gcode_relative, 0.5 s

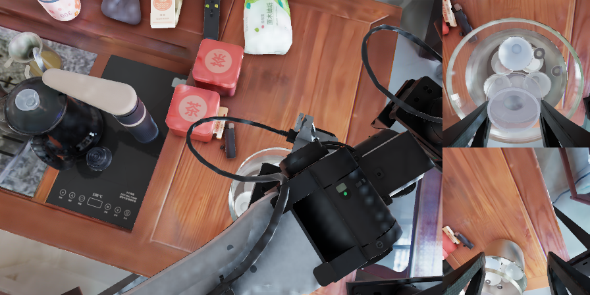R 280 -228 216, 12 3 -99, -69 -72 -10, 63. L 203 -61 175, 13 -5 -99, -38 -93 -1, 51. Camera 173 38 630, 24 -2 -97, -6 -100 1

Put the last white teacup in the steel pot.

T1 G91 G1 X0.1 Y0.0 Z-0.1 A0.0 B0.1 C0.0 S62.1
T2 G91 G1 X0.2 Y-0.2 Z0.3 A0.0 B0.0 C0.0 S45.0
